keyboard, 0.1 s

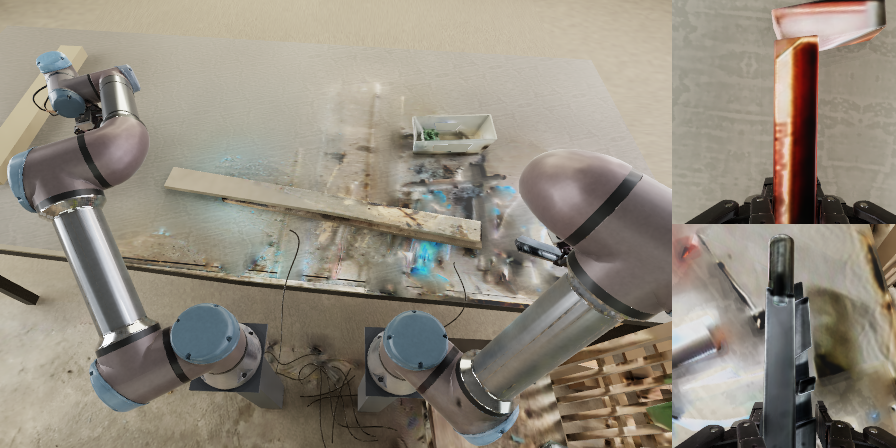R 656 924 473, 0 100 0, -40 0 -92, 47. L -759 936 895, 0 100 -1, -94 0 -35, 32. Camera 976, 2 85 53, 100 -2 0

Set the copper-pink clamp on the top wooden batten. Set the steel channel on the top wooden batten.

R> r5 x41 L> r3 x32
